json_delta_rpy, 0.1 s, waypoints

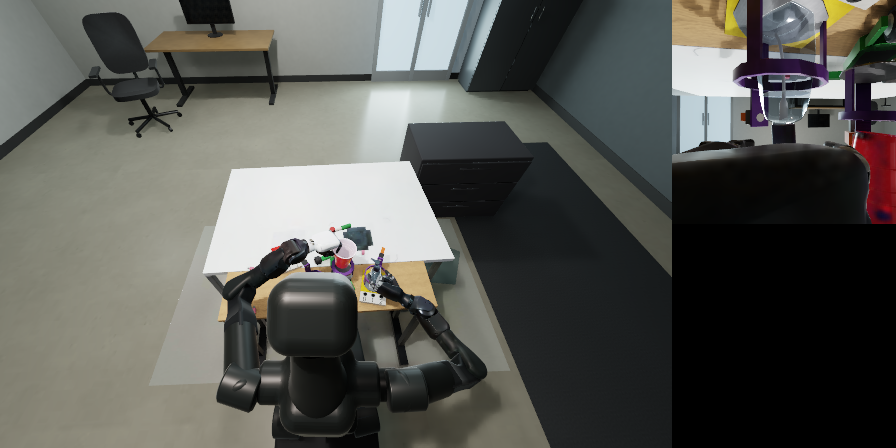R 446 -205 139, 91 23 -34, -25 97 0, 64, tips -55 81 168, -60 161 179, -50 91 113, -69 94 108, -86 95 101. L 479 -23 244, 11 -19 -98, 48 -85 22, 5, tips -4 123 149, -3 155 158, 16 107 102, 27 112 103, 43 113 105. Camera -95 -35 1141, 63 1 -78, 2 -100 0

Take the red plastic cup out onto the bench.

{"right": {"position": {"x": 0.1, "y": 0.1, "z": 0.6}, "rotation": {"roll": 0.3, "pitch": -0.3, "yaw": 0.4}, "grip": 0.75, "thumb": {"thumb_x": 0.0, "thumb_y": -0.5, "thumb_z": 0.1}, "index": {"index_x": 0.0, "index_y": 0.5, "index_z": -0.1}}, "left": {"position": {"x": -14.7, "y": 23.8, "z": 2.2}, "rotation": {"roll": -0.1, "pitch": 0.1, "yaw": -0.1}, "grip": 0.02, "thumb": {"thumb_x": 0.0, "thumb_y": -0.1, "thumb_z": 0.0}, "index": {"index_x": 0.0, "index_y": 0.2, "index_z": 0.1}}}
